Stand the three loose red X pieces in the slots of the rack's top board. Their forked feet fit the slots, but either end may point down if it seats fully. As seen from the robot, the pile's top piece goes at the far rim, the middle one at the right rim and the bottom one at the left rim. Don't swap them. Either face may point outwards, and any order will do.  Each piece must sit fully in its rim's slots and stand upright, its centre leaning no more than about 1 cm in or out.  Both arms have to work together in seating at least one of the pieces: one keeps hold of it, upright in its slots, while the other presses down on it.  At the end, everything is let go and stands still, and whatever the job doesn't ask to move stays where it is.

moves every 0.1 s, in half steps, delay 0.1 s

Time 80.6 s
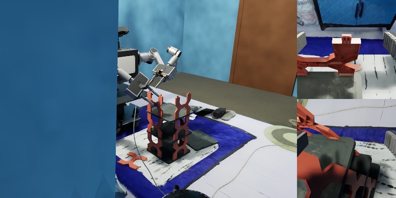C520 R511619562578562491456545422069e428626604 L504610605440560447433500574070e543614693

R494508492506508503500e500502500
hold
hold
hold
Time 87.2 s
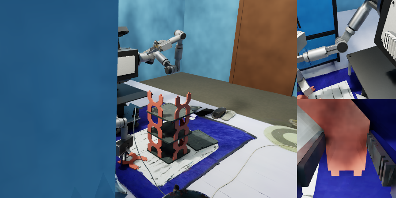C520 R456736567494600502450499413035e411647613 L491561650412536467465500594070e553598694

R500498500500500500465
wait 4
R504488496
R508476491
R513462485
R518450481
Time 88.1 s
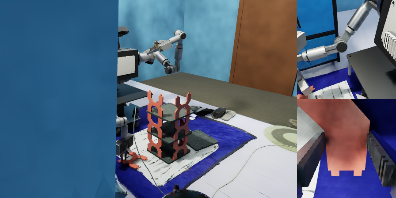C520 R456733566493600503450499414035e412646613 L491561650412536467465500594070e553598694

R514426488499492499490
R507406498496486496490
R506402503495484493490
R504402504495480493490
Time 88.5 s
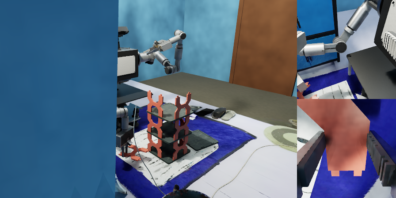C520 R459715563496600500456498410035e415644613 L491561650412536467465500594070e553598694

R504402504494478495490
R503400506494478495490
R503400508494476492490
R503402508494476492490
